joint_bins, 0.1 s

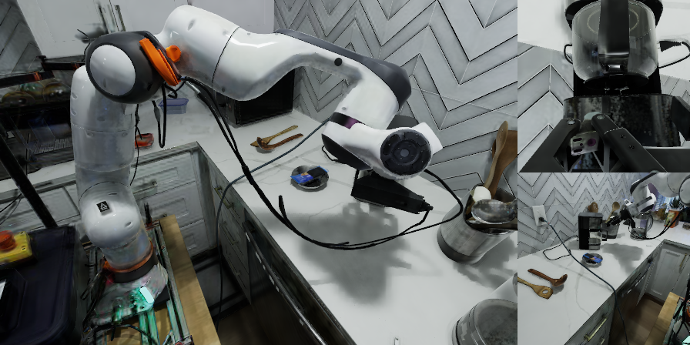R joints 7 15 -41 -105 77 115 -106, 679 -190 195, 65 52 -55, -60 80 4, 58. Camera 121 -558 579, 36 73 -58, 89 -45 -2

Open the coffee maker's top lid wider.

126 130 129 130 130 126 126 168
